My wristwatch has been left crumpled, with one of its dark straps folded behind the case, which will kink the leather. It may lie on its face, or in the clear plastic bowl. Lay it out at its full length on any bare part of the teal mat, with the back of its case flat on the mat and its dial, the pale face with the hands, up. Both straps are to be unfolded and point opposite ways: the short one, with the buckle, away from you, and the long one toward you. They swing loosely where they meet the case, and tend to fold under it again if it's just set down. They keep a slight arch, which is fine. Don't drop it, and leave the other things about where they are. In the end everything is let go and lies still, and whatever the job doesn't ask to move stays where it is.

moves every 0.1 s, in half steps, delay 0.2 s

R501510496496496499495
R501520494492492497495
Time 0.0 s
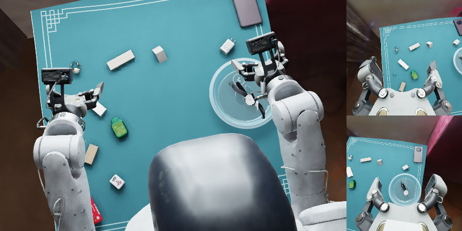C580 R549777347470557576593501536121e585772229 L433777325497561579600497505121e446768203

R504542489483484491485
R503554484479478490488
R507560485478476488481
R509562485478476486487
R507560485478474484480
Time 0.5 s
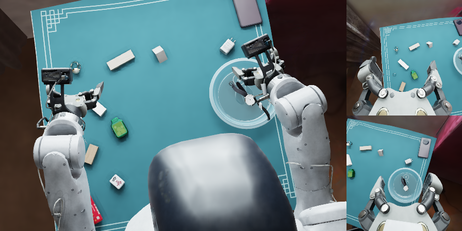C580 R549787344463568564588502548104e589771233 L433777325497561579600497505121e446768203

R505562485478474484486e549482541
R505562485479474482480e551480544
R509564483480474478487
R505562483482474478481
R503560484483474481487e533478544
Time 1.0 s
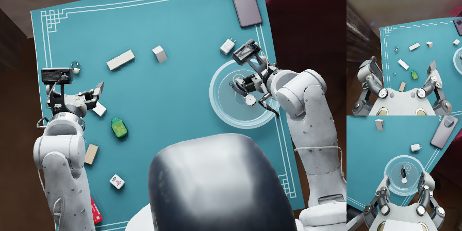C580 R550803339462583540575502566074e598768241 L433777325497561579600497505121e446768203

R503560484483474481480e534474547
R510554488485476479486
R506536491490484486492
R501528494494488489487
R501528492494488489488e521480530
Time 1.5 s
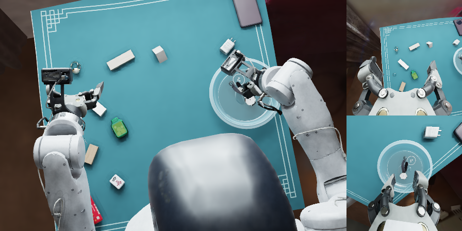C580 R550817334470593520559502581047e603764251 L433777325497561579600497505121e446768203

R501526492494488491492e527476533
R509520497496490489500
R506516499497492491500
R500512498499494496500
R500512498497496495495e517482519
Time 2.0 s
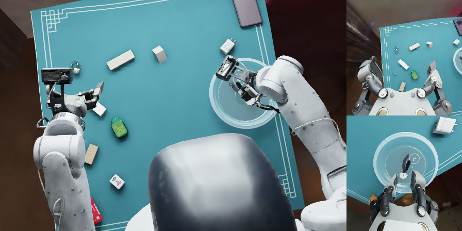C580 R551823332477596513551501586035e605761257 L433777325497561579600497505121e446768203

R498512498497494495495e518478526
R508512499499494492500
R504510499499496496500
R500506498
Re506492509
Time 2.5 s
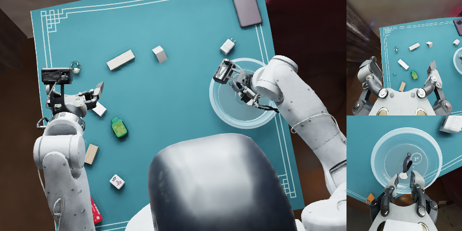C580 R551826331480598510547501588031e607759260 L433777325497561579600497505121e446768203

Re506492509
R504498503
R502498502
hold
hold
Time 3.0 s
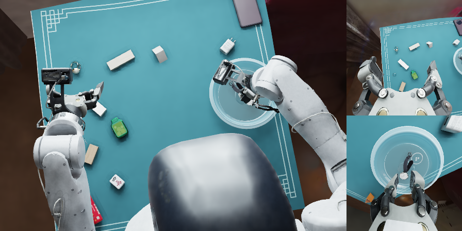C580 R551827331480598509547501589031e607758261 L433777325497561579600497505121e446768203

R500514502
R500526502
R498522498498502498500
R496520497
R496520499e504492509
R498520500e508490510
R504516501
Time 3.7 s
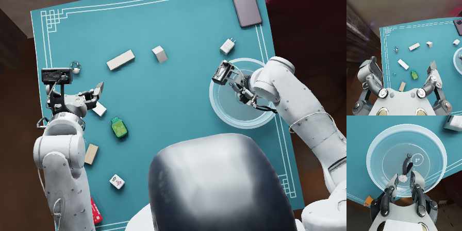C580 R551831331481598509548501588031e606758261 L433777325497561579600497505121e446768203

R504514501
R502516500
R500516498
R498512498
R498506498500500500470
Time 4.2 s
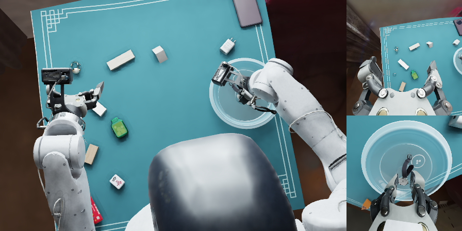C580 R551835332481598509548501588031e607758263 L433777325497561579600497505121e446768203

R498504498500500500470
R498502498500500500482
R498502498
R498502498
R498502498
